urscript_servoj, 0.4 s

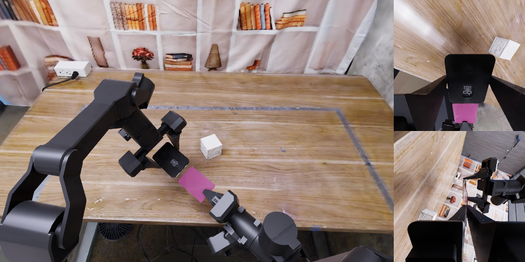R joints 34 103 21 78 -11 -110, 323 5 127, 71 70 -6, -19 28 94, 0. L joints -9 122 111 -71 21 -54, 427 115 130, 7 -38 -92, 67 -67 33, 60. Camera 50 28 644, 68 1 -73, 2 -100 0
servoj([0.5933, 1.7997, 0.3655, 1.3685, -0.1886, -1.9258]) # right
rq_move(254) # right
servoj([-0.1603, 2.1297, 1.9432, -1.2418, 0.3717, -0.9365]) # left
rq_move(78) # left

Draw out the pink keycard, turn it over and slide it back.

servoj([0.5158, 1.7920, 0.4016, 1.3066, -0.3433, -1.9324]) # right
rq_move(255) # right
rq_move(196) # left
